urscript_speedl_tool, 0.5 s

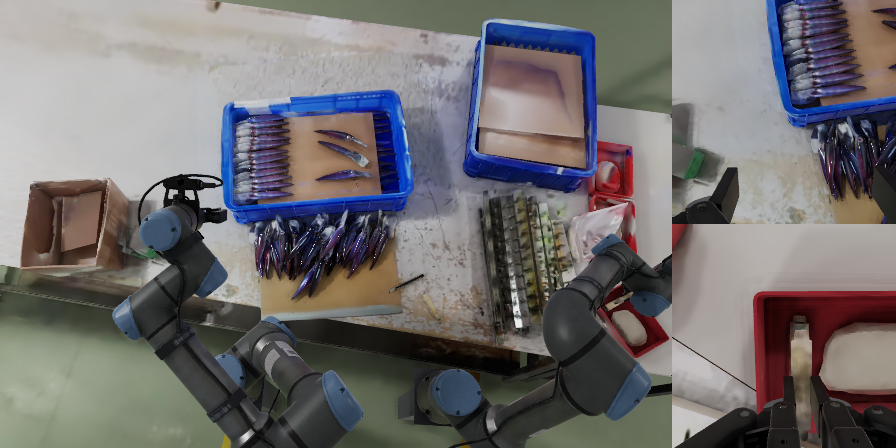R 880 1531 389, 0 100 0, 46 0 -89, 13. L -336 1179 517, 0 86 52, 100 2 -4, 88. Camera 1629, 0 93 38, 100 0 0

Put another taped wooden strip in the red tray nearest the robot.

speedl(in_tool([0.000, -0.002, 0.032, -0.01, 0.00, 0.00]), a=5) # right
rq_move(254) # right
speedl(in_tool([0.000, 0.000, 0.000, 0.00, 0.00, 0.00]), a=5) # left
rq_move(0) # left
